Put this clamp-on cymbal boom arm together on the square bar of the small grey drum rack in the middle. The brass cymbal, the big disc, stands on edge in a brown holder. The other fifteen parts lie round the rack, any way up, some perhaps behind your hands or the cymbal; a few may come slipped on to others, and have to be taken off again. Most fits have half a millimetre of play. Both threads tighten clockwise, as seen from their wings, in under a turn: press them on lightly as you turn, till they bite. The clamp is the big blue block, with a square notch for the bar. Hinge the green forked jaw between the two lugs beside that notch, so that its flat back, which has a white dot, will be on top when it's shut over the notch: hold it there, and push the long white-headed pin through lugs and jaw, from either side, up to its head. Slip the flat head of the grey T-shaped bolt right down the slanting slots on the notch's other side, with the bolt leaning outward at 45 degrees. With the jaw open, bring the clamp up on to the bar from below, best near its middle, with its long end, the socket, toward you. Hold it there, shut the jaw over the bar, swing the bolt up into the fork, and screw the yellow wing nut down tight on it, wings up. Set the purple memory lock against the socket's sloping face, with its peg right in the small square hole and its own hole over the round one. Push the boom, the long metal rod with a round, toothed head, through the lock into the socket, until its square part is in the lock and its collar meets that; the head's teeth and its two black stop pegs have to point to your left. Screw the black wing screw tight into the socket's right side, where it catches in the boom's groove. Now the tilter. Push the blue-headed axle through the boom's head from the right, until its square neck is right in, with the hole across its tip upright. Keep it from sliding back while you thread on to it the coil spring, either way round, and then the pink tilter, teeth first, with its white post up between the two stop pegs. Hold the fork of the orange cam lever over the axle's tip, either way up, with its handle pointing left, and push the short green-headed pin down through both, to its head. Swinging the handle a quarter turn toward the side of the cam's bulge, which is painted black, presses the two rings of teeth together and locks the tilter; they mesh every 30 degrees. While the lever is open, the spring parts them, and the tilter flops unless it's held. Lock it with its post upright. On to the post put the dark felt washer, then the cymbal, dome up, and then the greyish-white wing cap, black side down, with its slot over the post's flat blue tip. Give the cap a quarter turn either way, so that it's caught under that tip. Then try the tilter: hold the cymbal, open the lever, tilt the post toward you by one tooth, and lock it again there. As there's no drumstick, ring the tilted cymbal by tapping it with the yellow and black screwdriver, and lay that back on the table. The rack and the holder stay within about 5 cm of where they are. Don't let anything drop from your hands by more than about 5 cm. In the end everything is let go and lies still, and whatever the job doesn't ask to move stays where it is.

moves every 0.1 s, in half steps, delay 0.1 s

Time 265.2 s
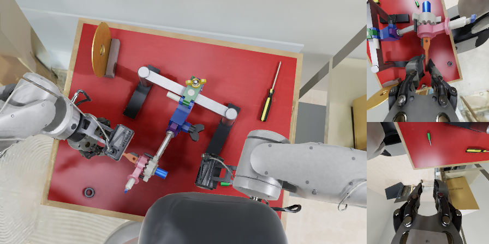C580 R544759257515598492525504597028e608679248 L463772277552582476455503411006e385672249

R509536504502474465500e408460547
R491552504501478479500e419478541
R477562507501484494500
R474568504498488500500
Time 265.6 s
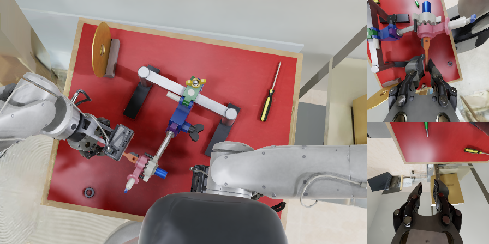C580 R544767258533595498510498599028e593673255 L463772277552582476455503411006e385672249

R484548500498492500500e456496516
R481548498497494505500e457488512
R477554507499494506500
R474566504500494508500
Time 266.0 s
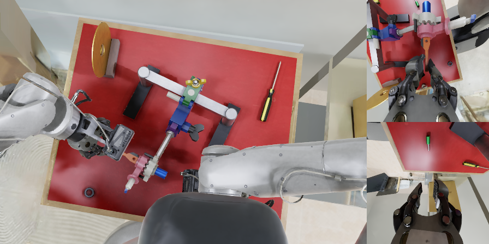C580 R538777259529596499505500600028e585674259 L463772277552582476455503411006e385672249

R481550498499496506500
R483550496498498509500e482520510
R474560502499498515500e488530511
R478564501499498513500
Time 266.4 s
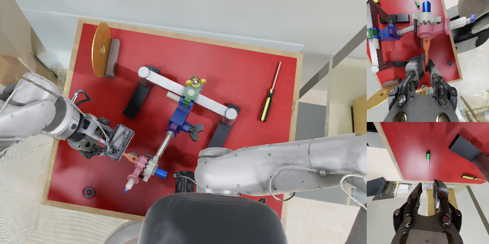C580 R533788259521598500502500600028e582679262 L463772277552582476455503411006e385672249

R483550496498498511500
R489542496499498506500
R491536498499500506500
R494532499
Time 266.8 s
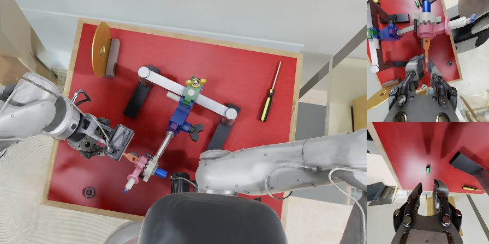C580 R529798259514599500500500600028e581686263 L463772277552582476455503411006e385672249

R496526501500500502500
R496522501500500502500
R498520498500500502500
R498518500500500502500
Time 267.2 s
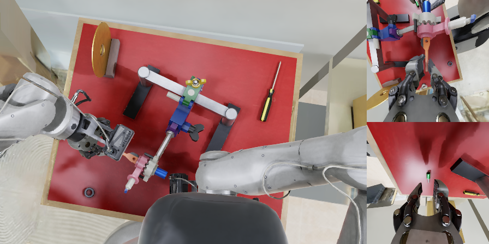C580 R528802259512599500500500600028e580689264 L463772277552582476455503411006e385672249

R498516500
R498516500500500502500
R498514500e506518499
R500510500
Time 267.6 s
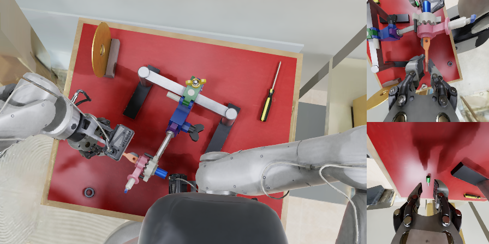C580 R527805259510600500500500600028e580691264 L463772277552582476455503411006e385672249

hold
hold
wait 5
R500508500500498500493
R500516500500498500493
